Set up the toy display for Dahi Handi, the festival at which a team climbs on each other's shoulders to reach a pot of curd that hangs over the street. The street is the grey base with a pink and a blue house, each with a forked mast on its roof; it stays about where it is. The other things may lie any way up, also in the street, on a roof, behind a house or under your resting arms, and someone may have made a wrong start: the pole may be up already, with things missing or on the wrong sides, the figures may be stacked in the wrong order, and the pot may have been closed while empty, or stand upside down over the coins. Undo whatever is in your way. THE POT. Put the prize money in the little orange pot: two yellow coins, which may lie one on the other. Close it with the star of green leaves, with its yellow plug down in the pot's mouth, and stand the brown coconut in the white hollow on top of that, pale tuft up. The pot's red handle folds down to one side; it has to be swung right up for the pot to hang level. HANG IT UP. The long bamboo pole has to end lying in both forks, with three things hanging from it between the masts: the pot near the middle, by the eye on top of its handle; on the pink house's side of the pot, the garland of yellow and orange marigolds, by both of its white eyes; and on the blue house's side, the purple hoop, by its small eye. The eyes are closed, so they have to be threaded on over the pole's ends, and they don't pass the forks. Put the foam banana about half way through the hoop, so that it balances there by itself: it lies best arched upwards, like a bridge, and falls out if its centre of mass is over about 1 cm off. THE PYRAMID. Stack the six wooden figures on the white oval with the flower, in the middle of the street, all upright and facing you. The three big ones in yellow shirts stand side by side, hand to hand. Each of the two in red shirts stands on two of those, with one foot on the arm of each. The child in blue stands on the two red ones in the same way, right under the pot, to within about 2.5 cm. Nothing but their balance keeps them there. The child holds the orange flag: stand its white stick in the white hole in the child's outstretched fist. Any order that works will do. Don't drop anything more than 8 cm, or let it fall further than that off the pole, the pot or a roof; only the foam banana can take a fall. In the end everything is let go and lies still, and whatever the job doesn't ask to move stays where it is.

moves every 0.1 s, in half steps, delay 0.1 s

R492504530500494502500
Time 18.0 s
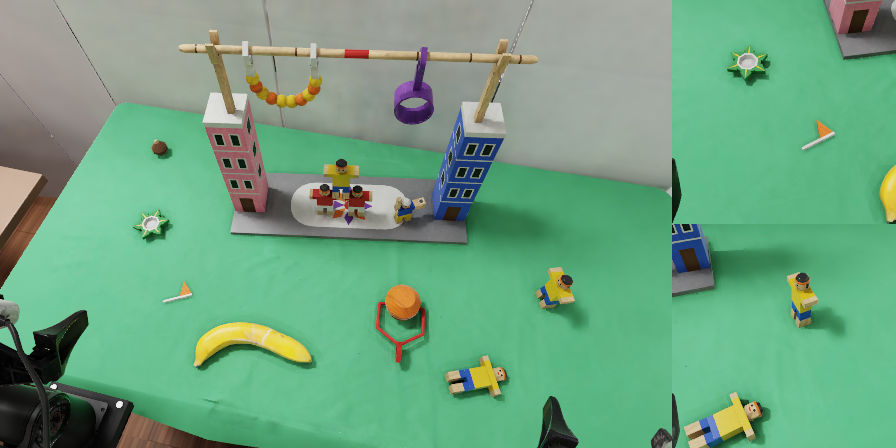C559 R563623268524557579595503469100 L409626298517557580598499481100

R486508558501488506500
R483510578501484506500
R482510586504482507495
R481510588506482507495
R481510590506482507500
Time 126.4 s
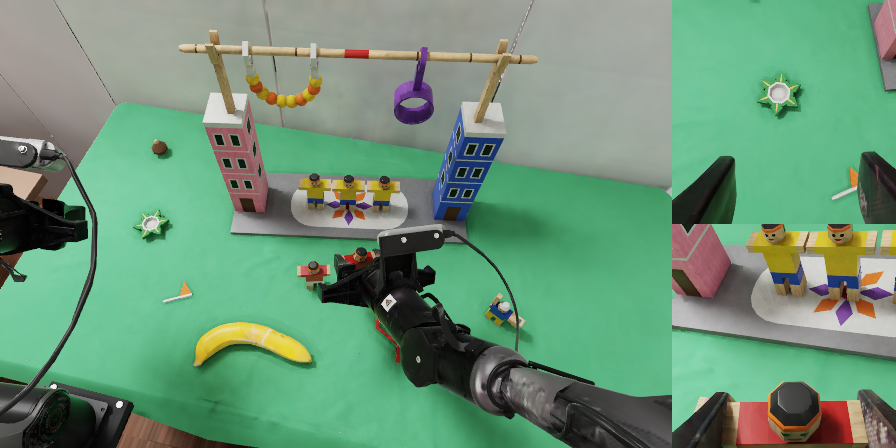C559 R502646331465558574593526524053 L409620326505574567599504488051

R494438581494492501490
R491450580495498497490
R488458576494502493490
R491472553496502493490
R487480544496504493490
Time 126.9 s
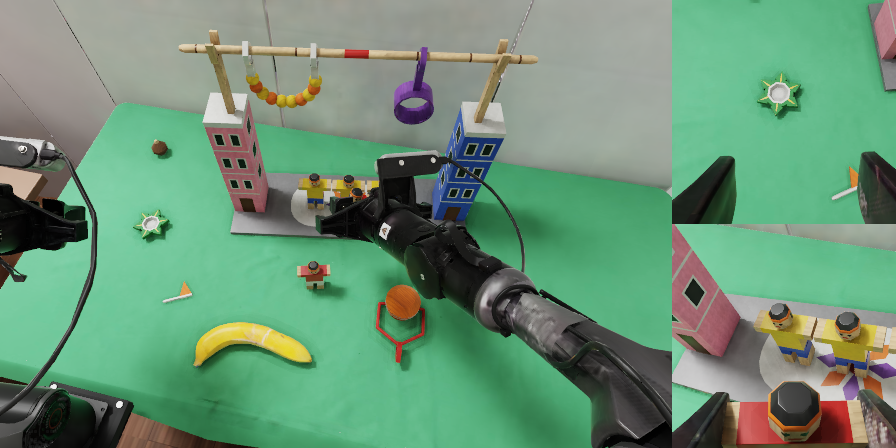C559 R499636347463561570593527526053 L409620326505574567599504488051

R489484533500508492490
R484478549502512491490
R486480536505510493490
R478480546508512490490
R473482555510518488490
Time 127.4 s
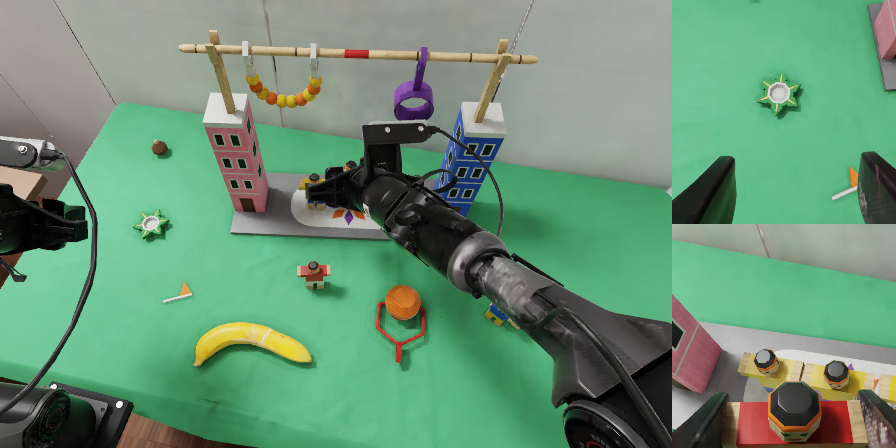C559 R498634356472562573596520519053 L409620326505574567599504488051

R472490568515528484490
R478496564517530484490
R486498546516524488490
R495504534516524488490
R497508525518524488490
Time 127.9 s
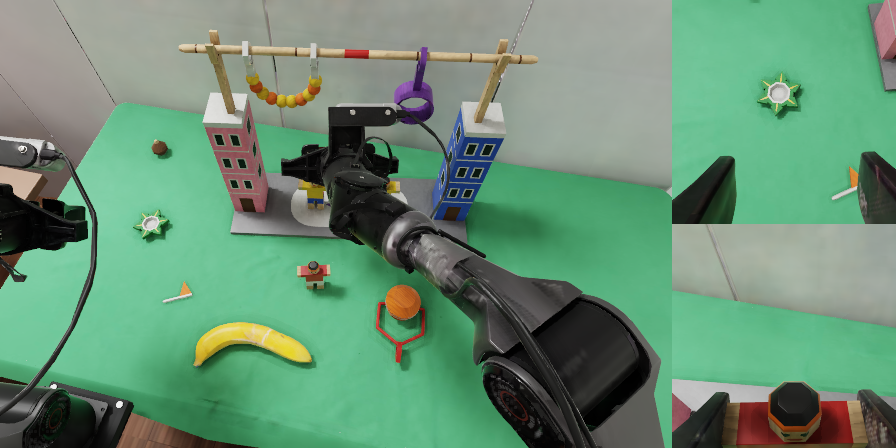C559 R493635368491557581599509505053 L409620326505574567599504488051

R499508523518524488490
R500504516514518491490
R502500510511512495490
R501500506508506498490
R500500502506504499490
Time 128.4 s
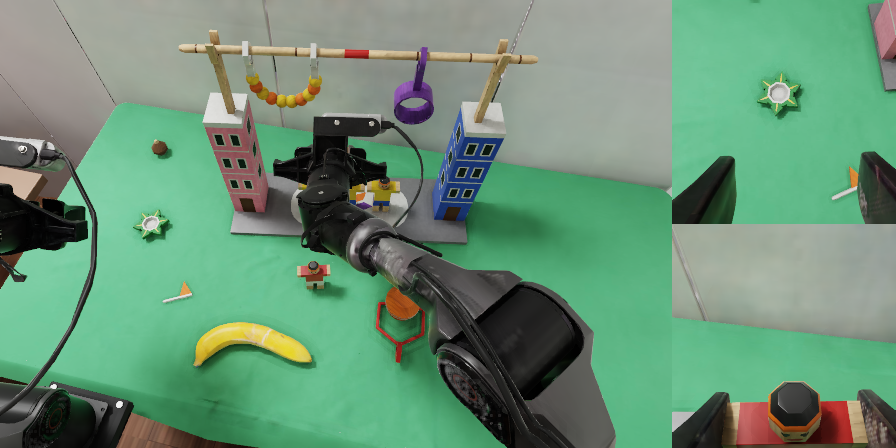C559 R493639371503551586600504494053 L409620326505574567599504488051

R500506500
R500508498
R500506498
R501502496
R501500496
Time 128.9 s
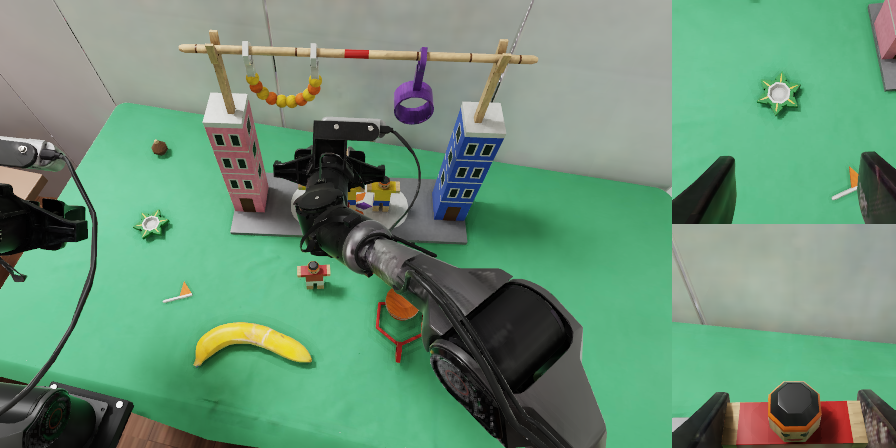C559 R493641372504550586600504493053 L409620326505574567599504488051

R501498496
R501496496
R501496496
R501496496
R502496498
